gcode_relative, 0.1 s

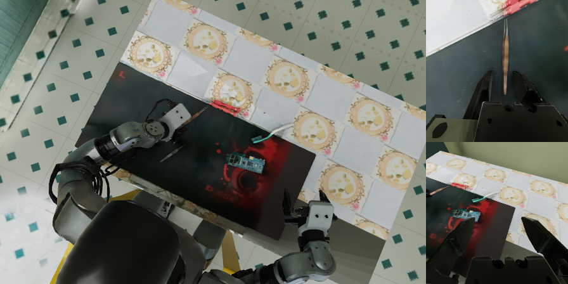R 242 -267 150, 73 34 -60, 42 -91 -1, 82. L 267 119 12, 47 -24 -85, -44 -90 1, 35. Camera 195 -27 840, 8 4 -100, 47 -88 0

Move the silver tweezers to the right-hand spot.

T2 G91 G1 X-1.0 Y-1.0 Z-1.9 A0.0 B0.0 C0.0 S14.4
